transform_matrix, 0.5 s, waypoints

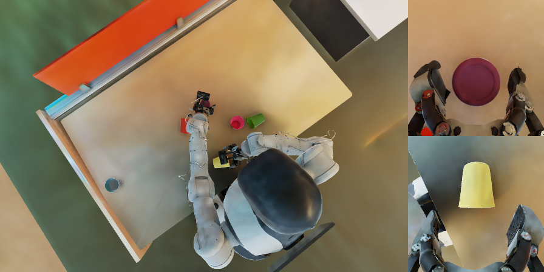R 205 -27 109, 9 54 -84, 90 -40 -17, 102. L 534 -120 57, 45 -55 -71, -77 -64 1, 92. Camera 252 102 1454, 10 -7 -99, -60 -80 0
right matrix: 0.427 0.900 0.088 0.205 0.737 -0.403 0.543 -0.027 0.524 -0.167 -0.835 0.109; gripper: 0.102
left matrix: 0.455 -0.769 0.448 0.534 -0.540 -0.639 -0.548 -0.120 0.708 0.008 -0.706 0.057; gripper: 0.092

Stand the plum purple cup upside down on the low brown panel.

right matrix: 0.427 0.900 0.088 0.205 0.737 -0.403 0.542 -0.027 0.524 -0.166 -0.836 0.109
left matrix: 0.452 -0.770 0.451 0.532 -0.546 -0.638 -0.543 -0.119 0.705 0.000 -0.709 0.061; gripper: 0.027
